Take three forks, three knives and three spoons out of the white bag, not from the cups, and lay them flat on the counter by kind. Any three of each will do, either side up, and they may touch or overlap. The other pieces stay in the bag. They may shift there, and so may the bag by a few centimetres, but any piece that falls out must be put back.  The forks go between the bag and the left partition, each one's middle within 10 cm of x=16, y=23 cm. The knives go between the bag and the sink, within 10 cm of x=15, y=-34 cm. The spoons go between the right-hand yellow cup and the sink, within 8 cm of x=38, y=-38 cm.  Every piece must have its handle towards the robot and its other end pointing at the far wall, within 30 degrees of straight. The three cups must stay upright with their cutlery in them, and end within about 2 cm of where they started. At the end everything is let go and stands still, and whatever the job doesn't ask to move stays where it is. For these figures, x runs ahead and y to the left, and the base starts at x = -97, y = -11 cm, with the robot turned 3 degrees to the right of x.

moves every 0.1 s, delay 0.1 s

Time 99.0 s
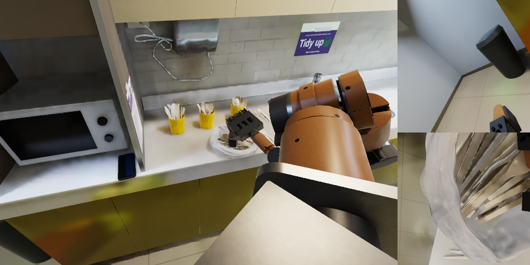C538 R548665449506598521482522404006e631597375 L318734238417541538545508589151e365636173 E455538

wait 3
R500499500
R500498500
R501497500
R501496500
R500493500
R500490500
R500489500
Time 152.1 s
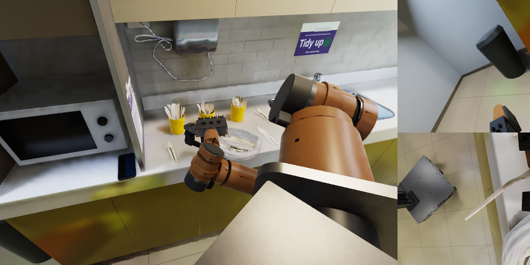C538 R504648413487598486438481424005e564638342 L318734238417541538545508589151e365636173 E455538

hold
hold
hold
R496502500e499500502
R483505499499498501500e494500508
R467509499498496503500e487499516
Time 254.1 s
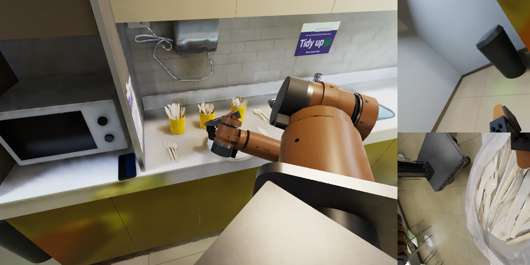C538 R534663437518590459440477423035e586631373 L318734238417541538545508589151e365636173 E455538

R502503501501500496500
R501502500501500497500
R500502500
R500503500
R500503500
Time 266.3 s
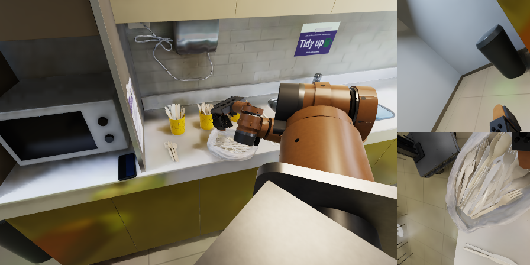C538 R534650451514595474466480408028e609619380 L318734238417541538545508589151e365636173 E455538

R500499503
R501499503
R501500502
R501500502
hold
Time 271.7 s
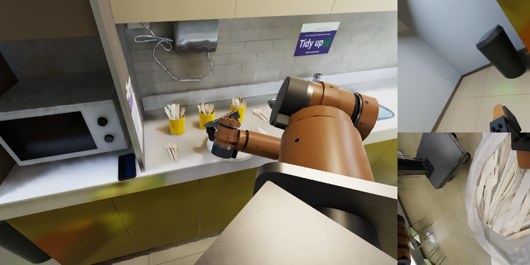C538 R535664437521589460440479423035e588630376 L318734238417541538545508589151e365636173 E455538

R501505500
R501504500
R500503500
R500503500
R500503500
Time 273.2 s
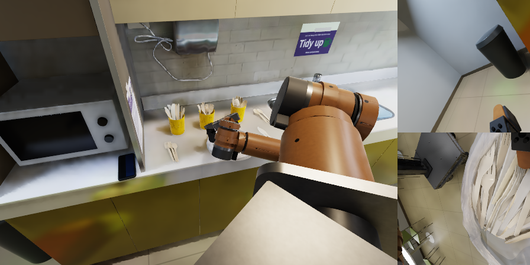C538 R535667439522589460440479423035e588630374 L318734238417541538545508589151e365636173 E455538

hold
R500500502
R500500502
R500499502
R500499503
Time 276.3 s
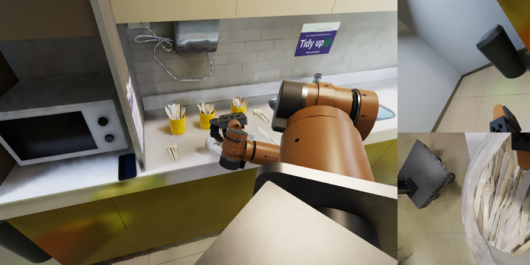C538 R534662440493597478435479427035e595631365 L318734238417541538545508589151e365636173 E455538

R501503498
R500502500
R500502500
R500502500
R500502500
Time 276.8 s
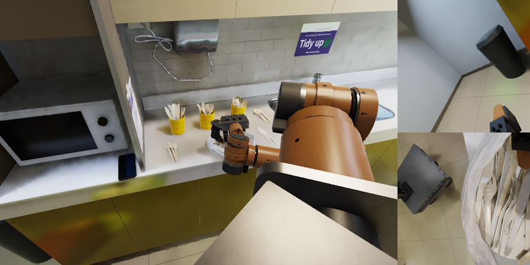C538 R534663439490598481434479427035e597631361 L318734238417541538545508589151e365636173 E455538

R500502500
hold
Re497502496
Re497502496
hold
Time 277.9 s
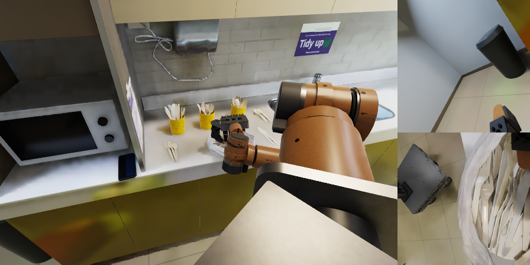C538 R534664441490598481434479427035e597631361 L318734238417541538545508589151e365636173 E455538

R501499507
R501499506
R501499505
R501499505
R501499505
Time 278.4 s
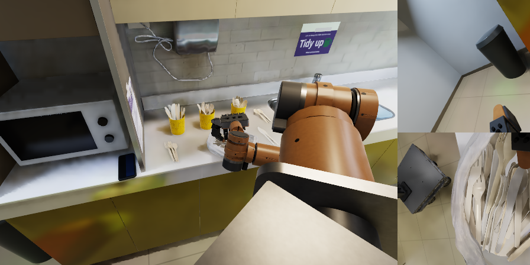C538 R535664444490598481434479427035e597631363 L318734238417541538545508589151e365636173 E455538

R501499504
R501500503
R501500503
R501499503
R500499503
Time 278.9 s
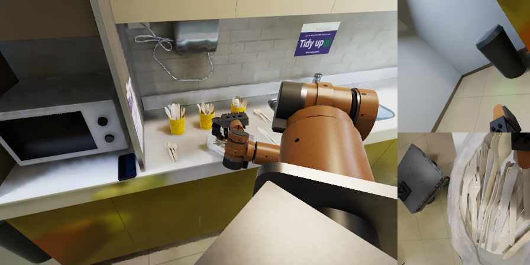C538 R535664446490598481434479427035e597631364 L318734238417541538545508589151e365636173 E455538

R500500502
R501500502
R501499503
R501499503
R500499502
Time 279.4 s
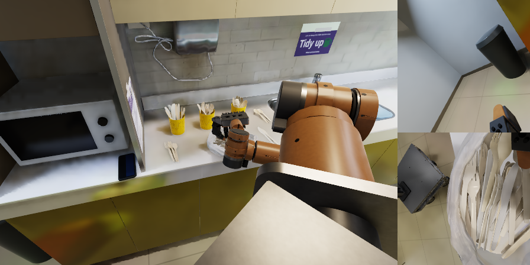C538 R536663447490598481434479427035e598631365 L318734238417541538545508589151e365636173 E455538

R500500502
R501500502
R501499502
R500499503
R500500503
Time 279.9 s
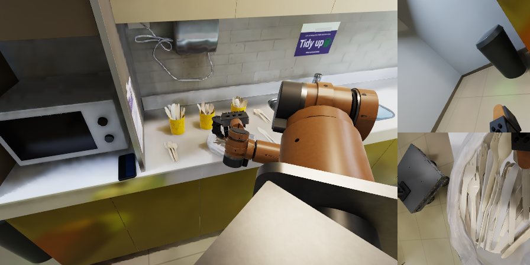C538 R536663448490598481434479428035e598630366 L318734238417541538545508589151e365636173 E455538

hold
hold
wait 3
R502500496497500497500
R503500493495500494500
R500498495497500496500
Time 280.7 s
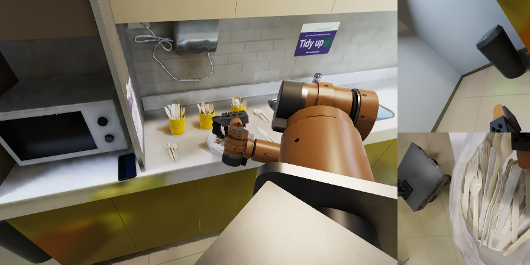C538 R537664448494597478433480428035e596631367 L318734238417541538545508589151e365636173 E455538

R500499496497500497500
R502500495496500496500
R501499495496500496500
R500499497497500498500
R500499498498500498500
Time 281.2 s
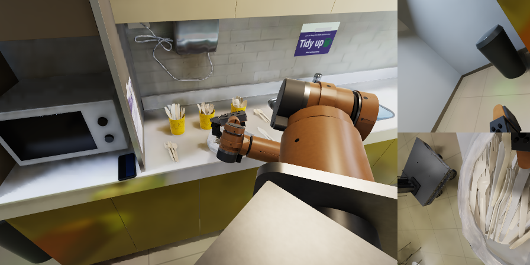C538 R537664445501596471432480430035e592631369 L318734238417541538545508589151e365636173 E455538

R501499496497500497500
R501499496497500497500
R501499497498500498500
R500500498498500498500
R500501498
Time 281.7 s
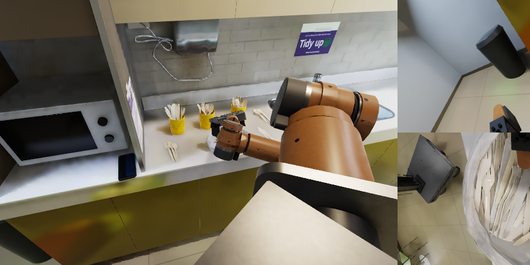C538 R538664443506594467431480431035e589631371 L318734238417541538545508589151e365636173 E455538

R500502499
R500502499
R500502499
R500502500
R501502500
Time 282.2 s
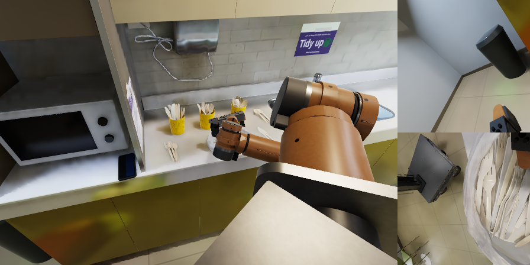C538 R538664443506594466431480431035e589631371 L318734238417541538545508589151e365636173 E455538

R501502499
R500502499
R500502500
R500502500
R500503500
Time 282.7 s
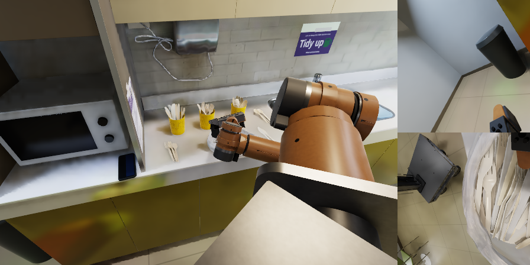C538 R538666443506594466431480431035e589632370 L318734238417541538545508589151e365636173 E455538

R500502500
R501502500e498502495
R500501500e498502495
hold
hold
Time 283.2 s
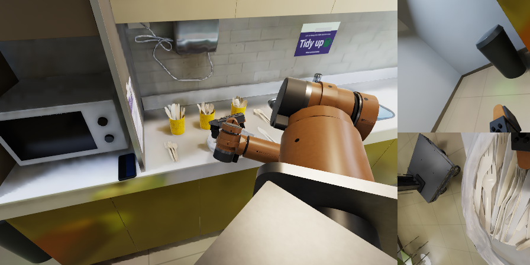C538 R538667443506594466431480431035e589632369 L318734238417541538545508589151e365636173 E455538

hold
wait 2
R500500501
R500500503
R500500503
R500500503
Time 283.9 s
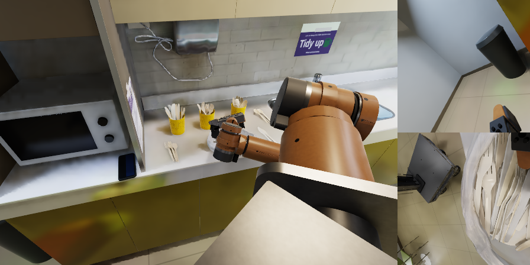C538 R538667443506594466431480431035e589632369 L318734238417541538545508589151e365636173 E455538

R500500503
R500500502
R500500502
R500500503
R500499503
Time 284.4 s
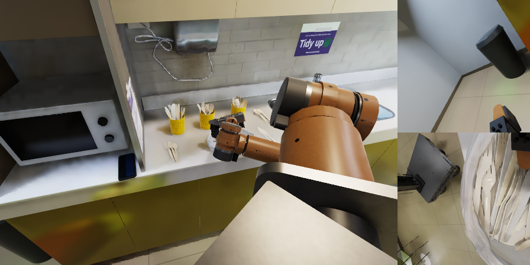C538 R538667444506594466431480431035e589632370 L318734238417541538545508589151e365636173 E455538

R500499503
R500500503
R500500502
R500499502
R500499503
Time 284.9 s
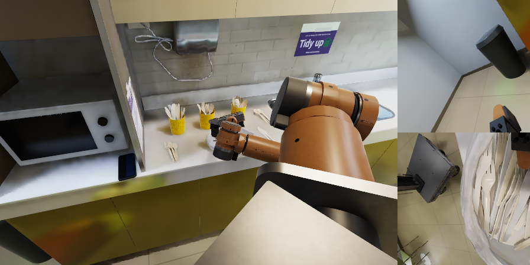C538 R538667446506594466431480431035e589632371 L318734238417541538545508589151e365636173 E455538

R500500503
hold
hold
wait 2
R499496499501501500500
R499493498
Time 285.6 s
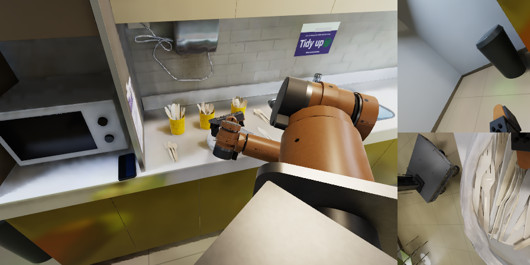C538 R538667446506594466431480431035e588632371 L318734238417541538545508589151e365636173 E455538

R498493496
R498494496
R498496496501500500509
R499498497501499500509
R500499498
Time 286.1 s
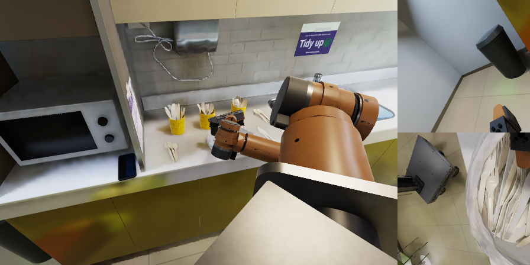C538 R537664445506594468430481431043e587632371 L318734238417541538545508589151e365636173 E455538

R500499498501500499500
R499499498
R499501499
hold
R500502500
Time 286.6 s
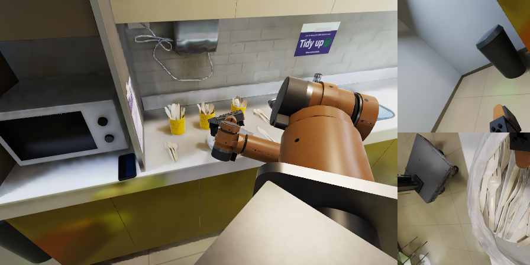C538 R537664444507595469430482430045e587632371 L318734238417541538545508589151e365636173 E455538

R500502500
R500502499
R500502499
R500503500
R500502500
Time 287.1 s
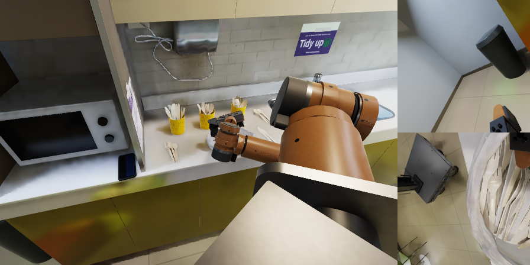C538 R537665444507595469430482430045e587632370 L318734238417541538545508589151e365636173 E455538

hold
hold
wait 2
R501501501
R501502501499499500500
hold
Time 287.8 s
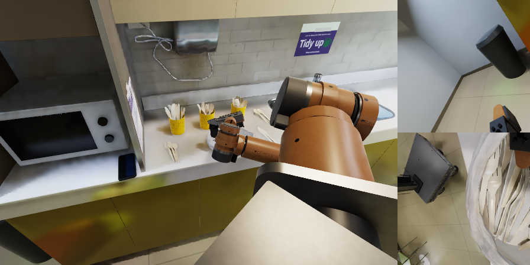C538 R537666444507595468431482430044e588632370 L318734238417541538545508589151e365636173 E455538

R500501500
R500502500
R500501499
R500501498
hold
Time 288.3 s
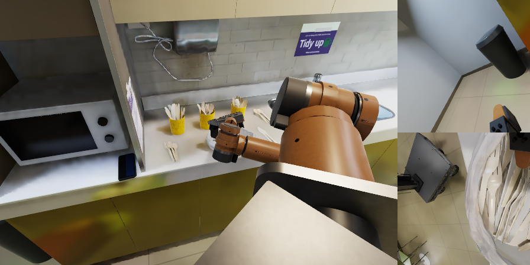C538 R537666444507594468431482430044e588632370 L318734238417541538545508589151e365636173 E455538

hold
hold
hold
R500496500501500498500
R499493500503499497500
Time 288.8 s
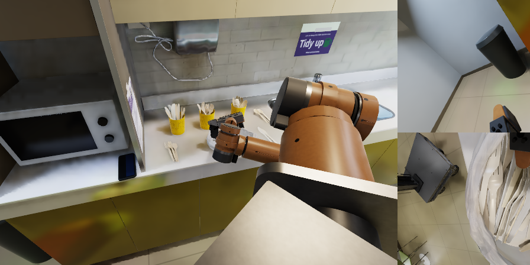C538 R537666444508594468431482430044e588632370 L318734238417541538545508589151e365636173 E455538

R499494500504499497500
R501497500505498496500
R500499500506498496500
R501501499506498496500
R501501499504498497500
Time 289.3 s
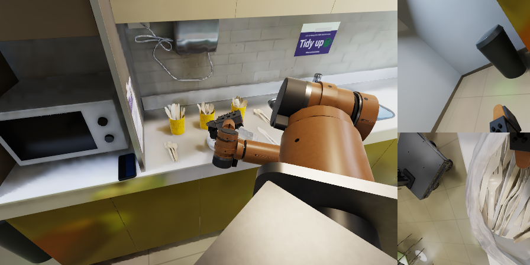C538 R537664444515596477432493427044e588632369 L318734238417541538545508589151e365636173 E455538

R500502499503499497500
hold
R500502499
hold
R500502500
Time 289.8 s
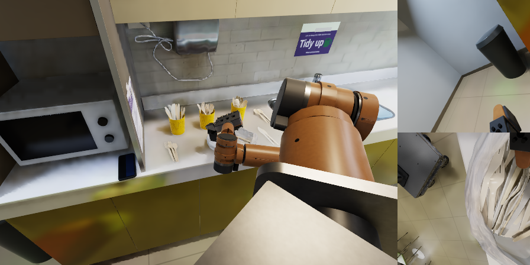C538 R537665443518596481433498426044e589632368 L318734238417541538545508589151e365636173 E455538

R500502500
R500502500
hold
hold
hold
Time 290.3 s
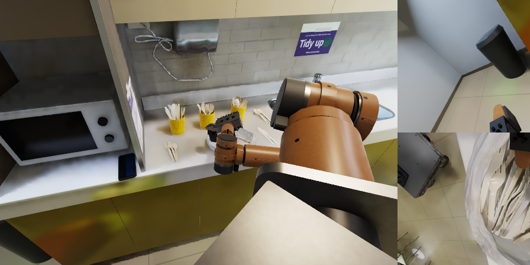C538 R537666443518596481433498426044e589632368 L318734238417541538545508589151e365636173 E455538

hold
R500499500500500500508
R500499500500500500508
hold
hold
hold
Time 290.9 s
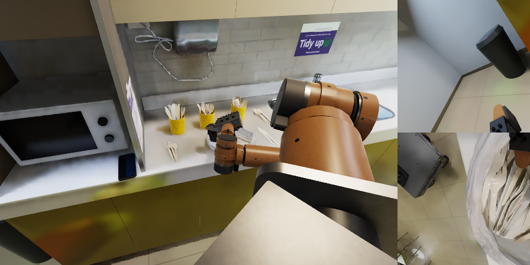C538 R537666443518596481433498426051e589632368 L318734238417541538545508589151e365636173 E455538

hold
hold
hold
R500498500502499499500
R501498500503498498500
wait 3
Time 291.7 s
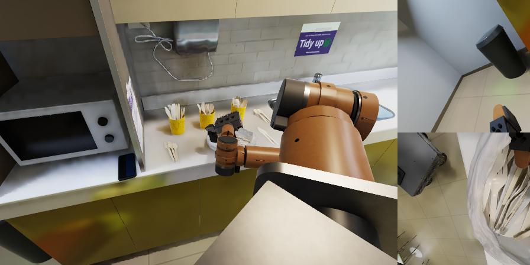C538 R538666443520597484434501425052e590632368 L318734238417541538545508589151e365636173 E455538

hold
R500497500
R500495500
R499494500
R499492500
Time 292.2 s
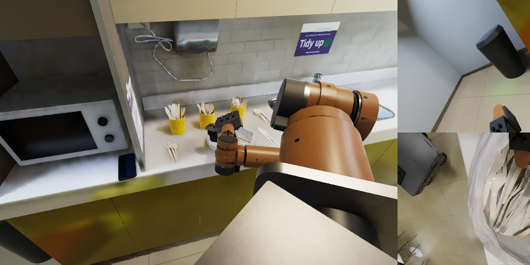C538 R538664443521597484434501425052e590632368 L318734238417541538545508589151e365636173 E455538

R498496501501500499460
R498500502501500498460
R498502502500500498500
R497502502500499498500
R498501502
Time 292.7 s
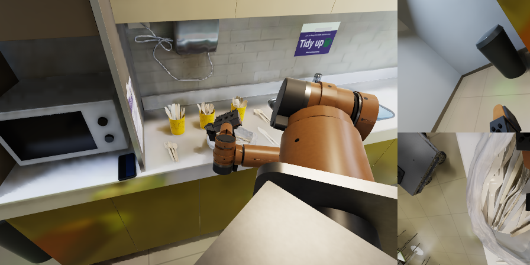C538 R537664444523596485434504425013e588632369 L318734238417541538545508589151e365636173 E455538

R498501502500500498500
R498501502
R498500502500500498500
R499501502
R498501502501499499500
